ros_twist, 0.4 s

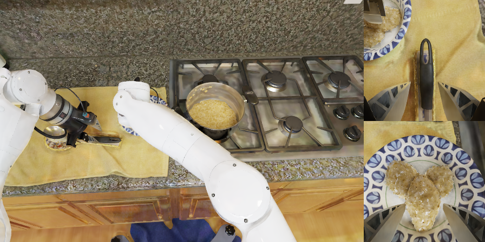R 649 61 55, 44 -1 -90, -7 -100 -2, 51. L 585 223 70, 8 -34 -94, -96 22 -16, 40. Camera 171 -8 770, 54 -7 -84, -10 -99 2

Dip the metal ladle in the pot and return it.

right_twist: {linear: {x: -0.029, y: -0.020, z: 0.108}, angular: {x: 0.03, y: -0.08, z: 0.00}}
right_gripper: {position: 0.051}
left_twist: {linear: {x: 0.003, y: -0.001, z: -0.047}, angular: {x: 0.00, y: 0.00, z: 0.00}}
left_gripper: {position: 0.040}
